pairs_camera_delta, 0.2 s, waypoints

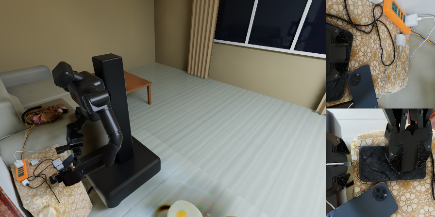R -658 437 1303, -20 91 36, -65 -39 65, 7. L -753 470 1232, -68 20 71, 61 -38 69, 0. Camera 1065, 0 -86 -52

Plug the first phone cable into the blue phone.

R: position x=-3 y=+2 z=-2 rotation rx=-0.2 ry=+0.1 rz=+0.2 grip=-7 | L: position x=+10 y=+13 z=+10 rotation rx=-0.3 ry=+1.0 rz=-2.1
